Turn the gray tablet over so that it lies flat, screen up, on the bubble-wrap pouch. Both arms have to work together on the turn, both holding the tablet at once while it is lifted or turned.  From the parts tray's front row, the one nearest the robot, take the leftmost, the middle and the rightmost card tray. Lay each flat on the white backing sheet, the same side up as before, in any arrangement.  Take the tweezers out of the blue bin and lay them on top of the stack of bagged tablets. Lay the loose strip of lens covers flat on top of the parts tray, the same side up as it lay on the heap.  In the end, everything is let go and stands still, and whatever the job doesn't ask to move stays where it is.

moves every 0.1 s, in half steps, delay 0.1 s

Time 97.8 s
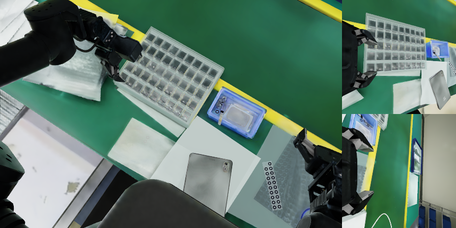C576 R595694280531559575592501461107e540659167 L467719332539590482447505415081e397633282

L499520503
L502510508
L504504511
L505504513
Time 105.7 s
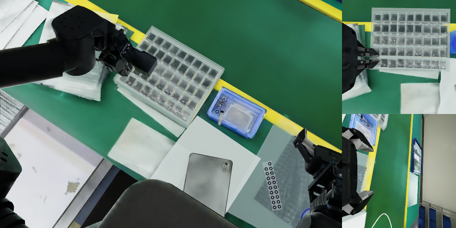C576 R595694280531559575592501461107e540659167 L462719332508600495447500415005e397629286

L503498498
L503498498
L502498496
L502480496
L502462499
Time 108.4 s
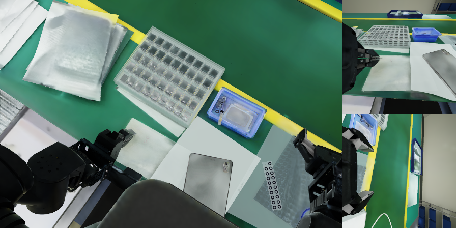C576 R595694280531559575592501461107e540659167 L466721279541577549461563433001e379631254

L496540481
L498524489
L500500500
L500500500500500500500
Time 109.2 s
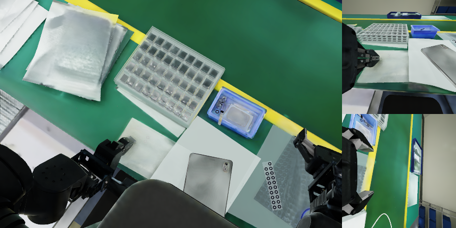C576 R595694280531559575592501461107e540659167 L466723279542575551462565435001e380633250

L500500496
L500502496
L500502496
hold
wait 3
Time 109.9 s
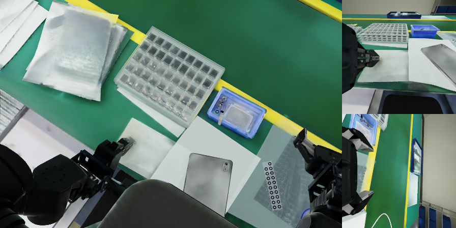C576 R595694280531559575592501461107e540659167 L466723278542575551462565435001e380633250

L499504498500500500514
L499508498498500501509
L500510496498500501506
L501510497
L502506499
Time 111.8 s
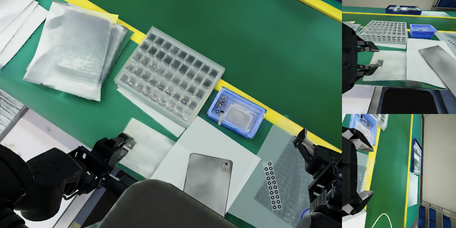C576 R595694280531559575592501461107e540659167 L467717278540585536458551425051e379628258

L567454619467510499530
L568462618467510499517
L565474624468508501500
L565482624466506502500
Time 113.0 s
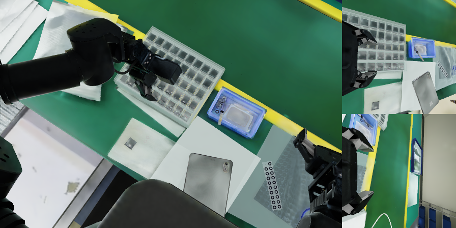C576 R595694280531559575592501461107e540659167 L491716318539590482448506415080e403637283

hold
L502514499
L504530500500502500500
L503532501
L501522502
L502510508
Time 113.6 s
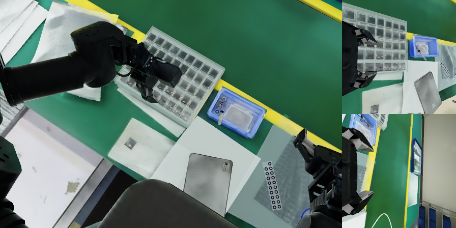C576 R595694280531559575592501461107e540659167 L492721318539590481447506416081e405638283

L504504511
L505504513
L505502513
L503496510
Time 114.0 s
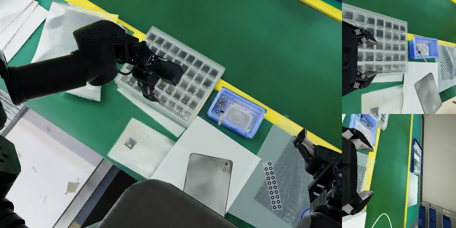C576 R595694280531559575592501461107e540659167 L493721319539590481447506416082e406639283

L499492505
L492494495
L488496488
L486500485
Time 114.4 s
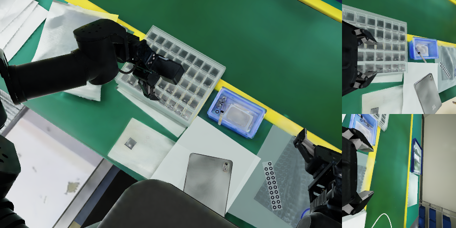C576 R595694280531559575592501461107e540659167 L492721318539590482447506416081e406639283

L492502491
L494506494
L496510498498500504500
L496512498
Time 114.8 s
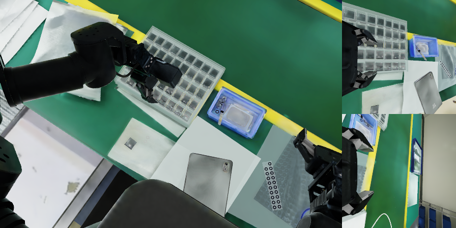C576 R595694280531559575592501461107e540659167 L491721317539590481447505416081e405638283

L500510500
L500506500
L496502498498500501479
L493498497498500501479
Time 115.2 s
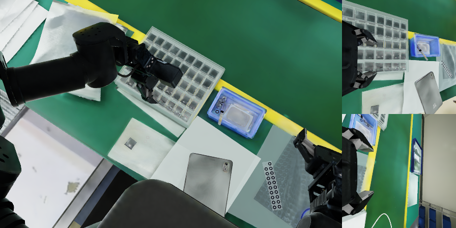C576 R595694280531559575592501461107e540659167 L491722317538590480447504416079e406639283

L493498500500500500484
L496504500501500502493
L496504500501500502493
L496504500501500502493
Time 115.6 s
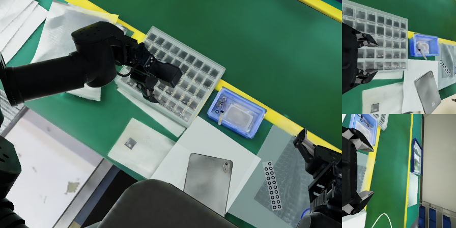C576 R595694280531559575592501461107e540659167 L491721317538590480446504416068e406638283

L496504500
L496504500
L496504500
L496504500
L496504500
L496504500
L496504500
L496504500
L496504500
L496498500495500503504
L496492500488500507500
L497490502480498514500
L502490503478498513500
L507490508479500512500
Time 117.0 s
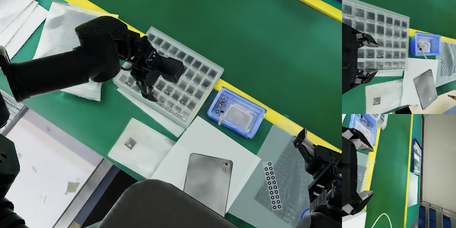C576 R595694280531559575592501461107e540659167 L490720317532590471446492416068e409638285

L508490509481500511500
L510490513485498509500
L511490514486498508504
L510492513488500507500
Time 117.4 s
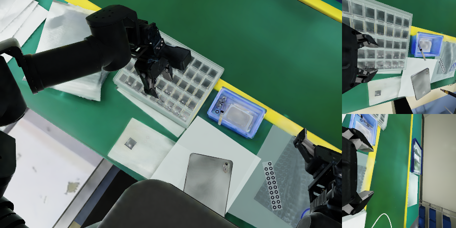C576 R595694280531559575592501461107e540659167 L490719318523588458448475418065e417639289

L510494513487500505504
L509494511487498505500
L508494509490498506504
L507496508491500505500
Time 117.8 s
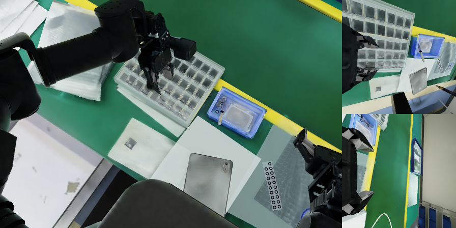C576 R595694280531559575592501461107e540659167 L491718319519585451450465421059e423638292

L506496506491500505504
L505498504
L505498501500500500504
L505498501
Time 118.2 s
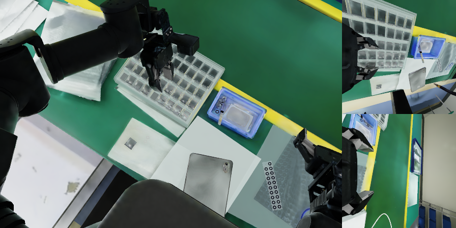C576 R595694280531559575592501461107e540659167 L491717320517583447451461422055e426638293

L505498501499500498504
hold
hold
hold
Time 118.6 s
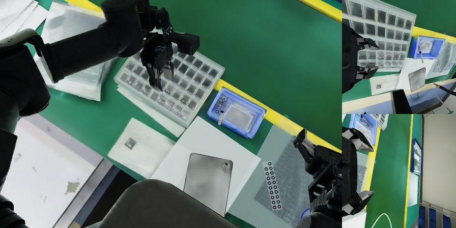C576 R595694280531559575592501461107e540659167 L492717320517583447451461422052e427638293

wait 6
L504500500
L507500503
L505500501
hold
hold
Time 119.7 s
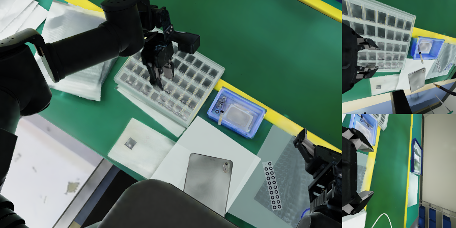C576 R595694280531559575592501461107e540659167 L492717321517583447451461422051e427638294

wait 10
L503492498
L503484498
L499482494512500493500
L497484490523500484500
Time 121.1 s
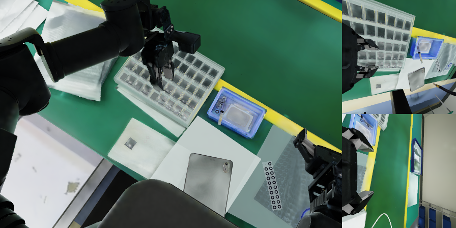C576 R595694280531559575592501461107e540659167 L492715321518585450451464421049e423638293

L486488480529504487500
L481492472534504494500
L483500471538504498500
L484508473538506501500
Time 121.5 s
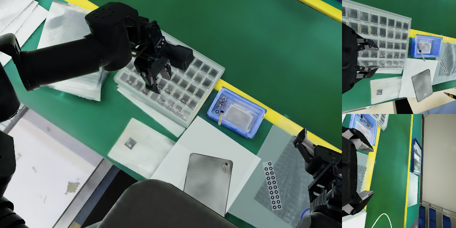C576 R595694280531559575592501461107e540659167 L489715318522594474448489415049e411637289

L488514479531506509490
L492516486526504520490
L500514493517502517468
L509510492509502511473
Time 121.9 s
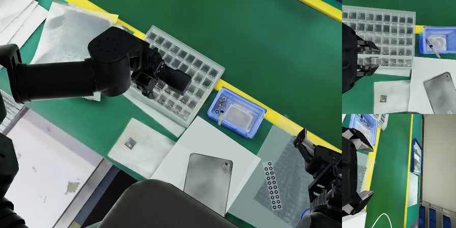C576 R595694280531559575592501461107e540659167 L486718316511599493447500415032e408637286

L506502499503500505469
L506498499498500501482
L502500496497500499492
L503500498
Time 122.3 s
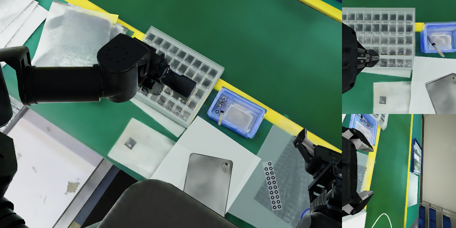C576 R595694280531559575592501461107e540659167 L486719316509599495447500415002e410638287

L503498498
L503498498
L503480498
L502462499
L503470505
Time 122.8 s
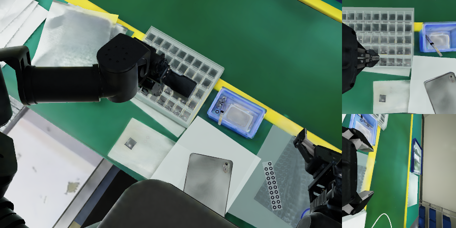C576 R595694280531559575592501461107e540659167 L486717315509599493447499415002e410638287

L502486508
L500496504
L499496503
L499496503
L500496504
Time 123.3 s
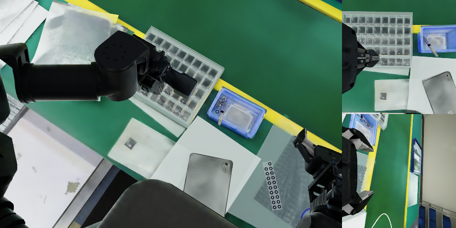C576 R595694280531559575592501461107e540659167 L487714316509599494447500415002e408637286

L499498503
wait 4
L493498469512500493499
L484496438522500487499
L474502399526500485499
L470504392527500484499
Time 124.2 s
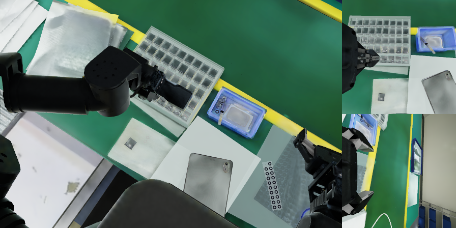C576 R595694280531559575592501461107e540659167 L485712309518598511449519416002e401637281

L467510380525500483499
L466514381525500483499
L466522381525500483499
L466530381523500484499
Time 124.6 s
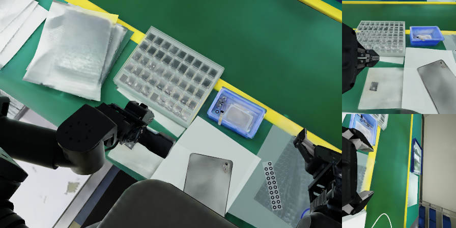C576 R595694280531559575592501461107e540659167 L481712293530590532454543422002e392638268

L467546387523498484499
L471558396523498484499
L475564427514500492499
L482562455505500497499
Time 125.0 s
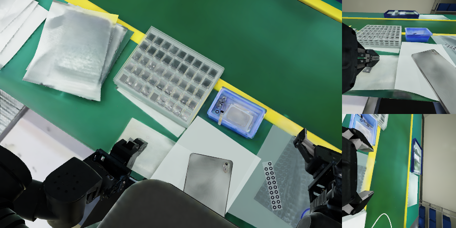C576 R595694280531559575592501461107e540659167 L476721273541577549461563433002e386639251

L492540486
L496524493
L501508497498500501514
L501504497500500500509
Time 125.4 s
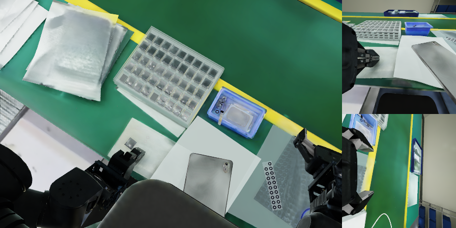C576 R595694280531559575592501461107e540659167 L475727272541576550462564434003e387640247

L501502497500500500506
L501502497
L500502496
L501502497
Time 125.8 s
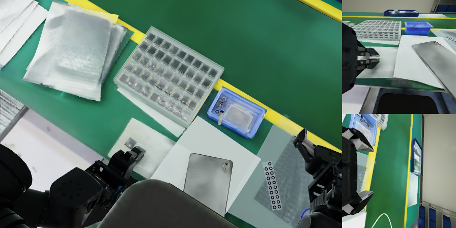C576 R595694280531559575592501461107e540659167 L475727272541576550462564434010e386640247

L501502497
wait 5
L494488490
L487474482
L500454500491502501540
L514442524482504501540
L546436568474506499540
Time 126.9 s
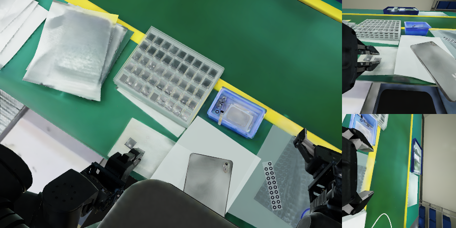C576 R595694280531559575592501461107e540659167 L474722270541580545460560430030e385638249

L559446591463508501540
L572448616467510499529
L573454622468510498516
L573466622468508501500
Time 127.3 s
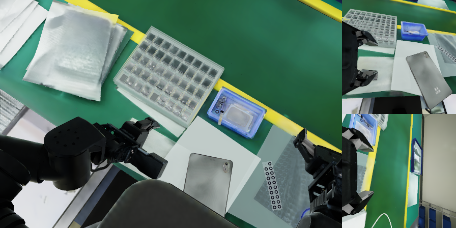C576 R595694280531559575592501461107e540659167 L486713284541591512453532418079e390636267

L571472626468506501500
L573486617468506501500
L566496614468506501500
L549512582481502500500
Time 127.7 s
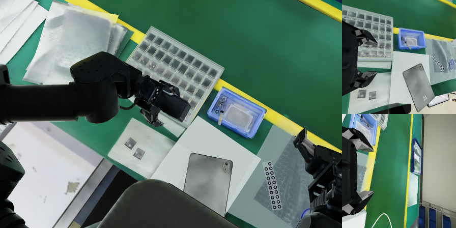C576 R595694280531559575592501461107e540659167 L497712301538591488447511416080e400638278

L532522560493500500500
L512518521
L503506510
hold
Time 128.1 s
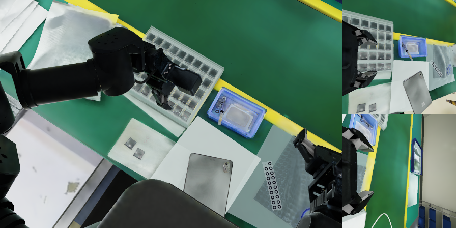C576 R595694280531559575592501461107e540659167 L503715311538591481446505416080e410641283

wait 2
L526502482
L550504467
L561504459
L551510469
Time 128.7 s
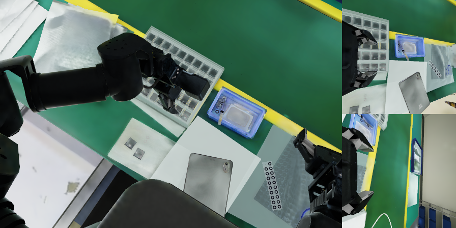C576 R595694280531559575592501461107e540659167 L510716306538591481446505416080e415643282

L541518475
L521524488
L507522496
L499520503
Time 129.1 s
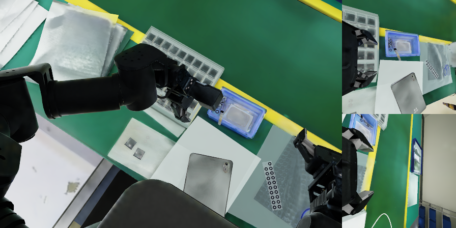C576 R595694280531559575592501461107e540659167 L515719303538590481446505416080e420646281

L499518503
L501510506
L504504511
L505504513
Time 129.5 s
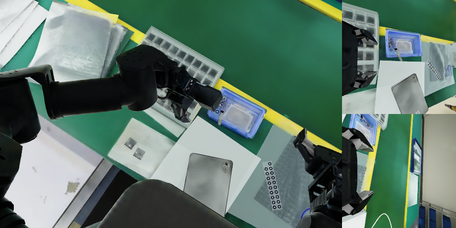C576 R595694280531559575592501461107e540659167 L516721304539590481446505416081e421647281

L505502513
L502496508
L499492505
L492492495
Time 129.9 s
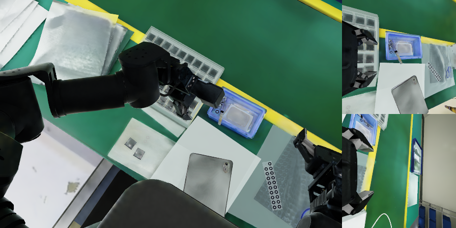C576 R595694280531559575592501461107e540659167 L517721305538590481446505416081e422647282

L488496488
L487500487
L491504493
L495504499
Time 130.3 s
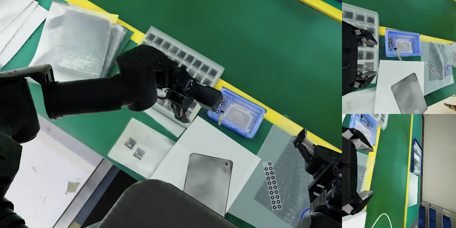C576 R595694280531559575592501461107e540659167 L515721302538590481446505416081e420647281

L496508500500498500500
L497510502497498502500
L497510502
L499506503
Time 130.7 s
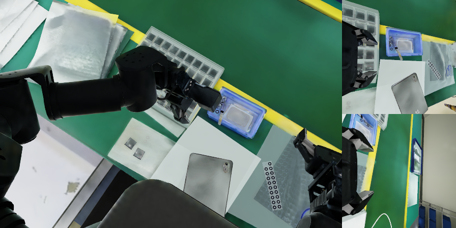C576 R595694280531559575592501461107e540659167 L515722302538590480446503416081e420647281

L496502500500498500480
L493496500502498499480
L493498500503500501485
L494504501501500502493
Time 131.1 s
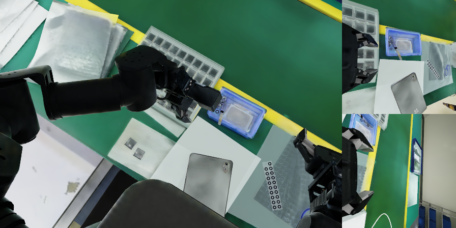C576 R595694280531559575592501461107e540659167 L515721302539590480446504416068e420647281

L494504501501500502493
L494504501501498502493
L494504501
L494504501
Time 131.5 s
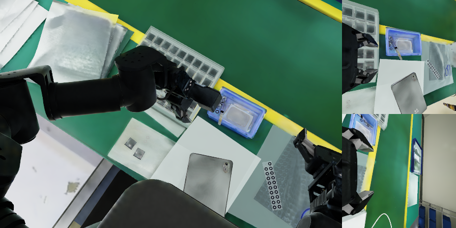C576 R595694280531559575592501461107e540659167 L515721302538590480447504416069e420647281

L495504503
L495504503
L495504503
L495504503
L497504502
L497504502
L497504502
L494498501494500506504
L494492501489500509500
L499490503481498511500
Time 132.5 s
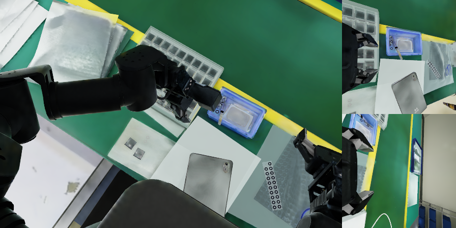C576 R595694280531559575592501461107e540659167 L514721302535591477446499416069e422646282

L503490505478498513500
L507488508478500513500
L508488509481500511500
L510490513485500509500
